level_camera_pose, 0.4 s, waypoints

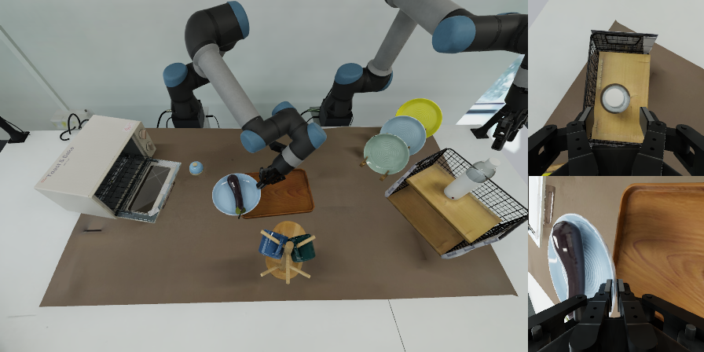R 5 786 487, -62 75 -23, 71 66 23, 6. L 666 481 449, 19 94 -28, -84 1 -54, 52. Camera 901, 2 83 56, 100 -2 0
R501697372438575477571566523006 L667620362519594472416501446052

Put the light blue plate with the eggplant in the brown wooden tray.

R531701389441574469567567533000 L667620362519594471416500446052
